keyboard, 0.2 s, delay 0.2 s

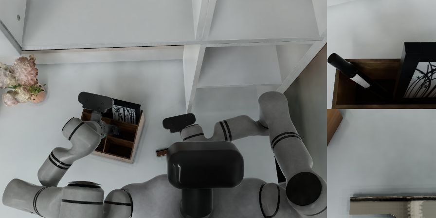R 71 1192 248, -3 100 7, 97 1 24, 64. L -180 1125 336, 8 94 33, 97 0 -23, 32. Camera 1219, 0 94 34, 100 0 0

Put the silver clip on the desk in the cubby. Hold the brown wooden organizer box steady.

L> x1
